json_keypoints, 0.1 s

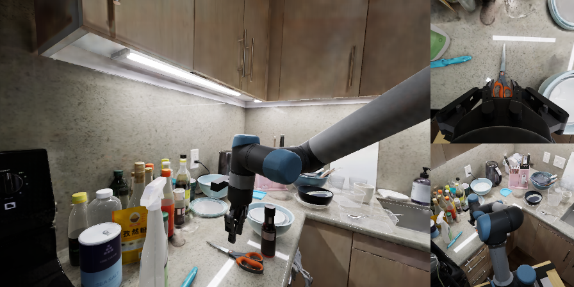R 576 182 80, 6 3 -100, 52 -85 0, 42. Camera 161 476 405, 88 -46 -10, -46 -89 3
{"arm": {"points": [569.0, 177.5, 200.2, 560.1, 208.0, 80.5, 592.1, 155.3, 80.5]}}

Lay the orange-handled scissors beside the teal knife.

{"arm": {"points": [568.3, 178.9, 198.7, 559.2, 209.4, 78.9, 591.2, 156.8, 78.9]}}
